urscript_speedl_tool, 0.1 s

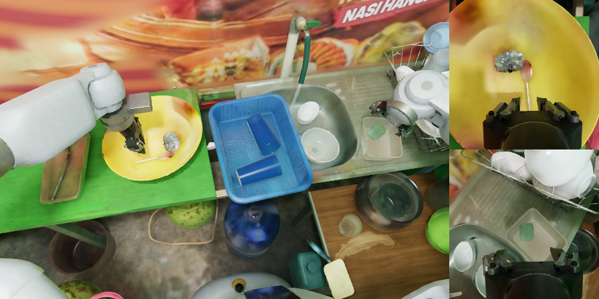R 469 765 450, 28 91 30, 66 4 -75, 77. L -241 809 395, 7 100 4, 18 3 -98, 30. Camera 1034, 0 90 43, 100 0 0

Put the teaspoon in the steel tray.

speedl(in_tool([0.000, 0.000, 0.000, 0.00, 0.00, 0.00]), a=5) # right
rq_move(61) # right
speedl(in_tool([0.046, 0.006, 0.057, -0.11, -0.19, -0.07]), a=5) # left
rq_move(178) # left
